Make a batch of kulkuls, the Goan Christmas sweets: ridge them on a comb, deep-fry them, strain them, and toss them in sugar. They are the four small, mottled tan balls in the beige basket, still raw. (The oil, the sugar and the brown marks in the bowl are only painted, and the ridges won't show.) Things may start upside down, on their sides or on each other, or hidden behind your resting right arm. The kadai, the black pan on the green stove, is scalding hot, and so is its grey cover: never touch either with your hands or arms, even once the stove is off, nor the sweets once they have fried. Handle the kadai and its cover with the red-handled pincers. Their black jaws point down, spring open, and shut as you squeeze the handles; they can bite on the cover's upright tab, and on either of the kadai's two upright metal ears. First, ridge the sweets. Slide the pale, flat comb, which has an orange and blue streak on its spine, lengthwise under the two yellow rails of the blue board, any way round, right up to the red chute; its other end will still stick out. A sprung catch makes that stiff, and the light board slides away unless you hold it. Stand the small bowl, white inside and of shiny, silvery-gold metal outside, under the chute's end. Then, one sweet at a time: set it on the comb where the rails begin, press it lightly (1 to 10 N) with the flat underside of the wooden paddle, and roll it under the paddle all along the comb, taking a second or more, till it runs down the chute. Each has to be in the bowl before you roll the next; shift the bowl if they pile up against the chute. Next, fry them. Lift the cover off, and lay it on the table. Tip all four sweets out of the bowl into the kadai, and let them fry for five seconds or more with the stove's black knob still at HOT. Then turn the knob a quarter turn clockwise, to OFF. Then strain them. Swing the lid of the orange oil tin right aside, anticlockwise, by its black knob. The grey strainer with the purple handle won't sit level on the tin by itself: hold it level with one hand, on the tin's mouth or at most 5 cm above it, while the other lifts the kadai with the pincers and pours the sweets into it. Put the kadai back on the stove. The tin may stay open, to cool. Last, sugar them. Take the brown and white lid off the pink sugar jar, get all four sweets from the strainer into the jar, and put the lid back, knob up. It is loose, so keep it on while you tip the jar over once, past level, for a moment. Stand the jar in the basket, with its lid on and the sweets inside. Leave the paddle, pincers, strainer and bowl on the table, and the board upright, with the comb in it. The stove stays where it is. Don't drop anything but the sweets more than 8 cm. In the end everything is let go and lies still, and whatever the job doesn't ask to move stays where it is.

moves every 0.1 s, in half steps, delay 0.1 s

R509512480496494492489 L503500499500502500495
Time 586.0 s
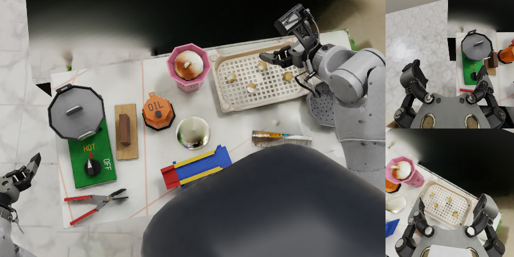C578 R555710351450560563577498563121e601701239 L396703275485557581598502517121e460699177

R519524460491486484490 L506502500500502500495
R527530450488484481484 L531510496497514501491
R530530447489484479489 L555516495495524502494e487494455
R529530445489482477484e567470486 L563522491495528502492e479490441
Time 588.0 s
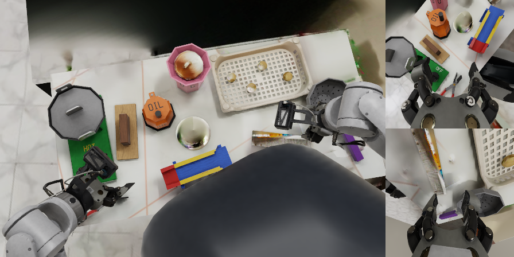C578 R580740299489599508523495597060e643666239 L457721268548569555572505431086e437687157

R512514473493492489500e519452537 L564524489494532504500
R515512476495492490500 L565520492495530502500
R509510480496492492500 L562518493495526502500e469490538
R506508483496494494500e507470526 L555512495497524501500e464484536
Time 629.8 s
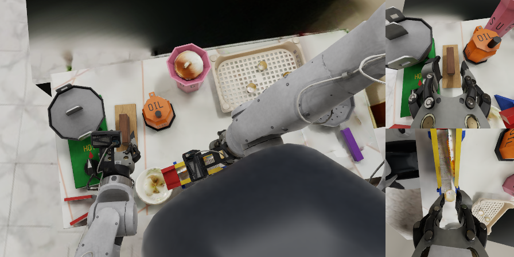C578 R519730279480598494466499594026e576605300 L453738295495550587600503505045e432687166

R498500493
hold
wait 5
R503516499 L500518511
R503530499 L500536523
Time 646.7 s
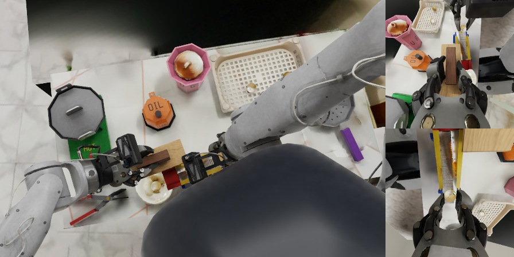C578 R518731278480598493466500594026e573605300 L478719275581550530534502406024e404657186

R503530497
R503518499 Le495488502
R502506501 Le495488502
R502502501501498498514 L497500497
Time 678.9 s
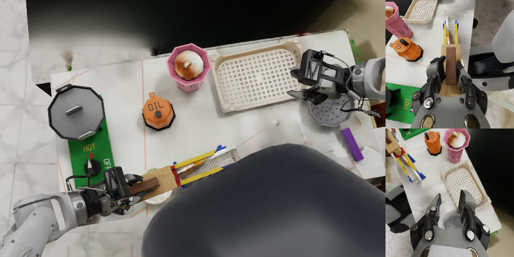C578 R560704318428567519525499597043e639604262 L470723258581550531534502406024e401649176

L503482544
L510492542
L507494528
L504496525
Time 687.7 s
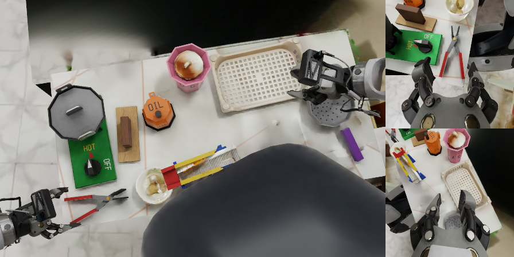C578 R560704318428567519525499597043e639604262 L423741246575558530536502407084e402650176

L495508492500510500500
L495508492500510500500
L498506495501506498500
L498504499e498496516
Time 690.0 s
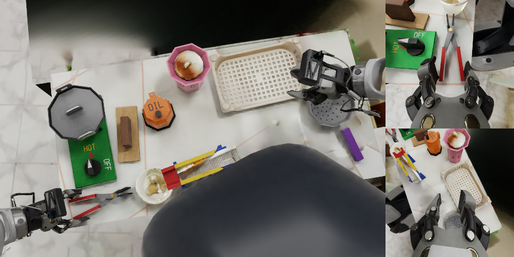C578 R560704318428567519525499597043e639604262 L427750247579556525529502404062e404656185

L497510490
L497510490
L497484490497500503506
L496458492
L484434509498500506500
L477428523498500510500
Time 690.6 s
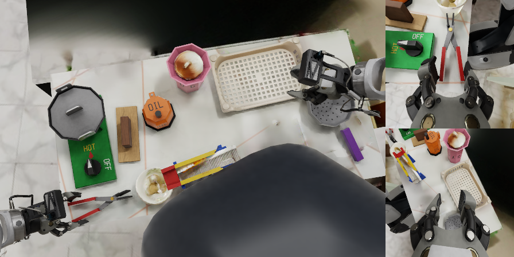C578 R560704318428567519525499597043e639604262 L427746245578558523529499404061e402652182

L474430531498500512500
L470432530497502514500
L469432533497502514500e489456500
L469434533496500516500e488436517
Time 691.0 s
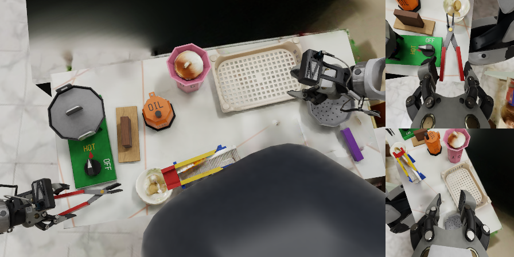C578 R560704318428567519525499597043e639604262 L422733250573566520528498404061e400644179

L469434531496500516500
L466434528496502516500
L463438531496502518500
L465440536494502517500
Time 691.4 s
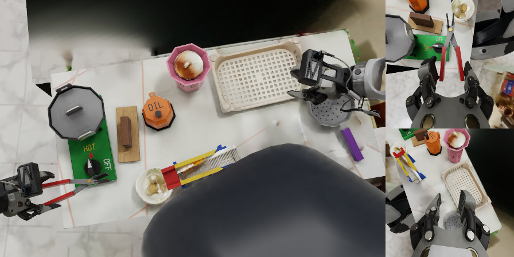C578 R560704318428567519525499597043e639604262 L416721256566573518528498404061e398630185

L461444541494500517500
L458450544496498518500
L457458548496496518500
L456464550496496518500
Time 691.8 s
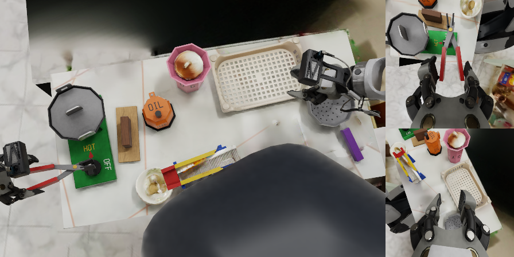C578 R560704318428567519525499597043e639604262 L409710265557581515529497404061e401616196

L456470552496496518500
L457472554496496518500e536466575
L458478557496494516500e540478578
L455484558497494514500
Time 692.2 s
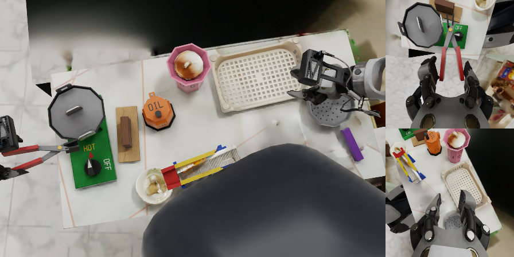C578 R560704318428567519525499597043e639604262 L401705276547587514533498406061e406609209

L471494532498496510500
L482508527499494504500
L484514532500490500500e519524541
L483516534502492501500
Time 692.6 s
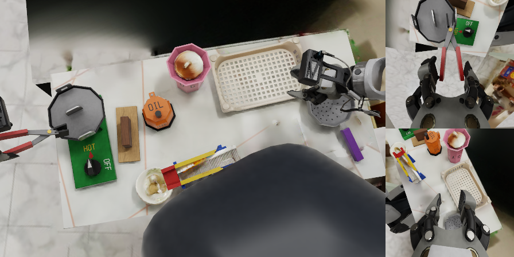C578 R560704318428567519525499597043e639604262 L396704284542589516537499407061e411610219

L487512519502494501500
L492512516501494498500
L496512516501494496500e514518526
L494516511
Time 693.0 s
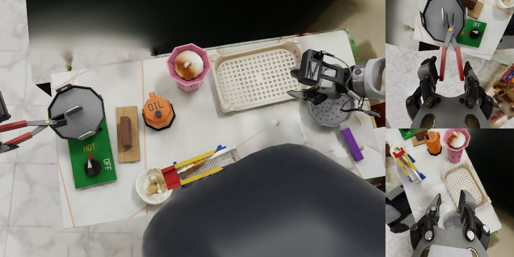C578 R560704318428567519525499597043e639604262 L394706289543588520542500409061e413614224

L493514506500496500500
L497510509
L498508510501496498500
L498508512503496497500
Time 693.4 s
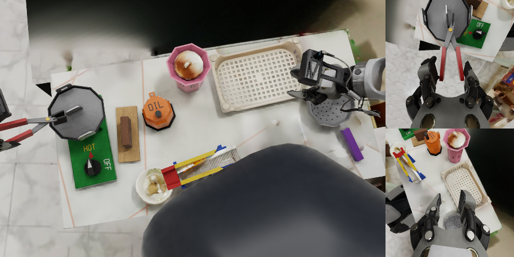C578 R560704318428567519525499597043e639604262 L393709291543588521544500410061e415618227

L498506510e513512517
L500502506e513506516
L494502498
hold
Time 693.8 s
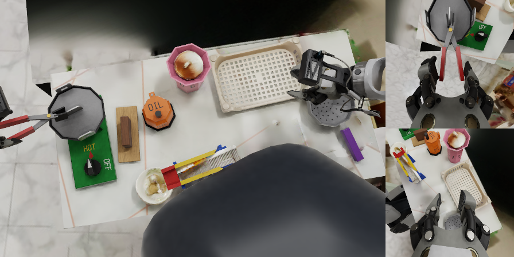C578 R560704318428567519525499597043e639604262 L393710293544587523545501411061e416620229

hold
hold
L502498505504502501500
L507498509506506500500
L519502513504504499500
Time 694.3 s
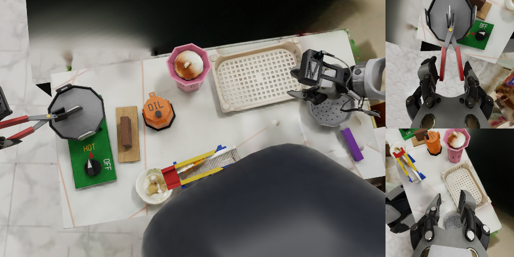C578 R560704318428567519525499597043e639604262 L393710293543587523544502410061e416620229

L524510515
L531512515
L528510517
L517504511501500498490e517498517
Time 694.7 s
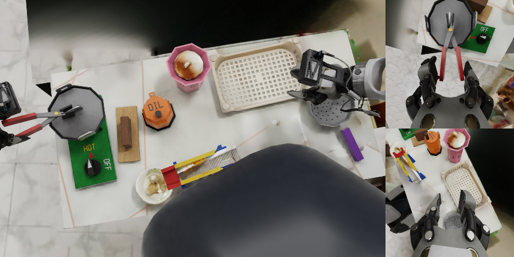C578 R560704318428567519525499597043e639604262 L397713295543587524543503410061e417619230

L509500503499498497490e515498516
L498502493496496501473
L500500494494496498476
L501498498496498499460
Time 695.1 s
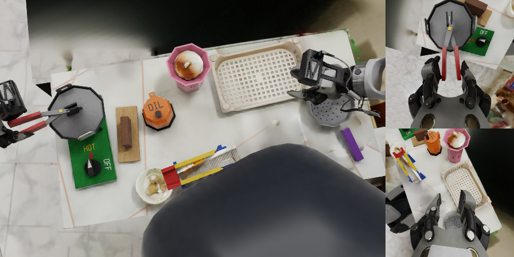C578 R560704318428567519525499597043e639604262 L399713296544587523545501411041e419619232

L499500502500500500465
L500500500500500500469
L500500500500500500469
L500500500500500500469
L500474500
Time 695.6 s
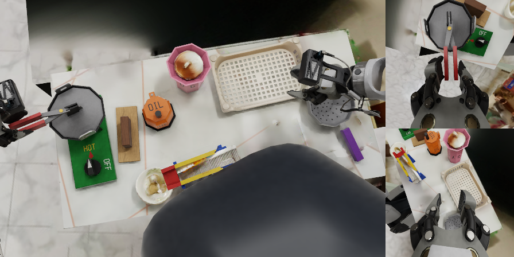C578 R560704318428567519525499597043e639604262 L399713296545587523545500411033e420618232

L500450500
L511434504
L521434501
L541448498502498501490e532426501
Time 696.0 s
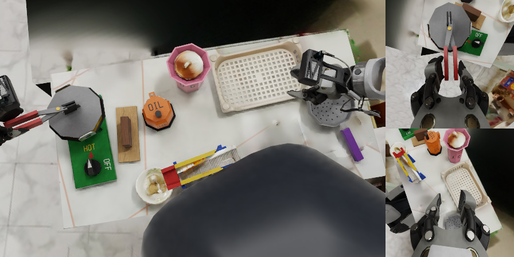C578 R560704318428567519525499597043e639604262 L401705295544587522545500411033e421611231

L556460497e542424502
L563466491
L562466493500498500490
L564468494
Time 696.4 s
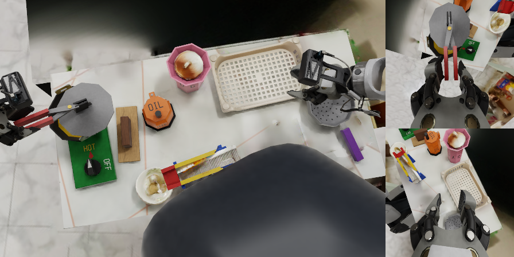C578 R560704318428567519525499597043e639604262 L412697294544587523546500411033e428597231

L565470492
L566474494500498500490
L566476494
L567480492
